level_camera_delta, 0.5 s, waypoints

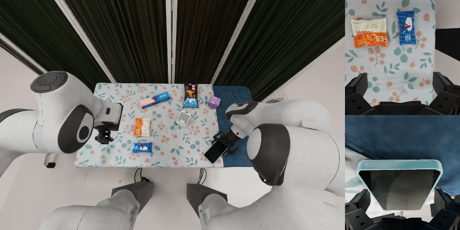R 292 841 134, -51 72 -48, 68 0 -73, 85. L -245 556 173, 1 100 0, -4 0 -100, 85. Camera 855, 1 92 40, 100 -1 0

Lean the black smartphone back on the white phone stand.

R498500500500499500500
